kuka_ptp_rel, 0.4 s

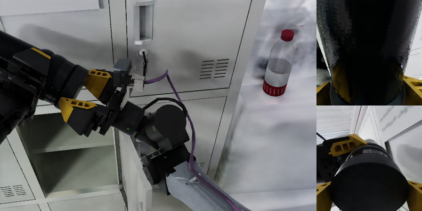R joints 23 58 39 51 -38 36, 245 -17 641, 39 82 41, 92 -31 -25, 87. L joints -45 57 76 -25 -20 -70, 267 46 667, 91 -41 -11, -7 -39 92, 74. Camera -230 -77 1112, 66 -13 -74, -16 -99 3

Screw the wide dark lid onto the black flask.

R: PTP_REL {A1 -0.75, A2 -0.20, A3 0.19, A4 -0.81, A5 -1.02, A6 25.62}
R: GRIP(83.5)
L: GRIP(32.3)
